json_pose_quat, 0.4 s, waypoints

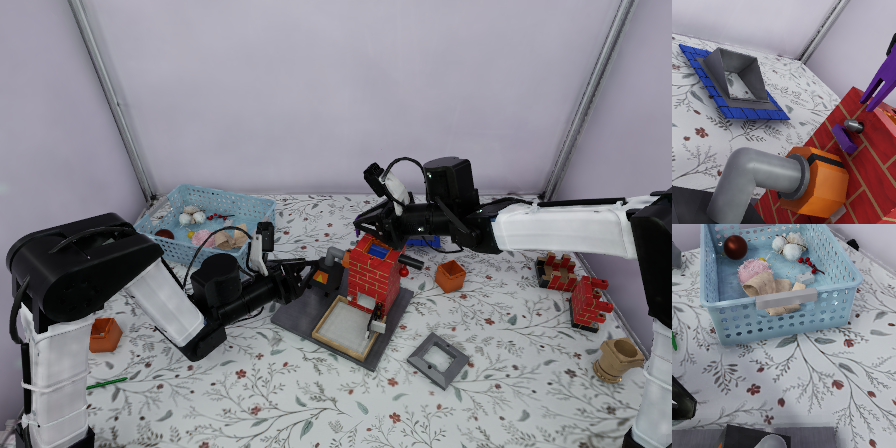R 395 -24 202, 42 82 -38, 89 -46 -1, 19. L 351 85 127, 65 -76 -6, -63 -57 53, 49. Camera -184 17 678, 77 1 -64, 1 -100 -1
{"right": {"position": [0.395, -0.024, 0.202], "rotation": [0.294, -0.712, -0.427, -0.474], "gripper": 0.019}, "left": {"position": [0.351, 0.085, 0.127], "rotation": [0.450, 0.718, -0.111, 0.519], "gripper": 0.049}}

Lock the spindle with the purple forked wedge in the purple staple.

{"right": {"position": [0.391, -0.029, 0.195], "rotation": [0.294, -0.708, -0.432, -0.475], "gripper": 0.018}, "left": {"gripper": 0.050}}
